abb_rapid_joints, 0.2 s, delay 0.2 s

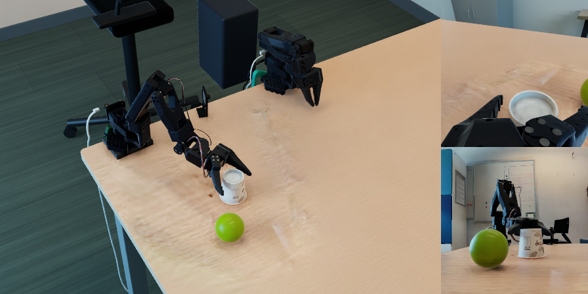R joints -27 27 43 -56 -88, 276 137 51, 86 45 -24, 46 -89 -1, 79. Camera 1017 -431 998, -61 42 -68, 56 83 0
MoveAbsJ [-27.4,26.8,42.7,-56.3,-87.5], vmax, fine, tool0;
g_MoveTo 79.0;

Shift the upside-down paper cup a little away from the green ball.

MoveAbsJ [-27.4,40.4,37.5,-64.3,-87.6], vmax, fine, tool0;
g_MoveTo 73.1;
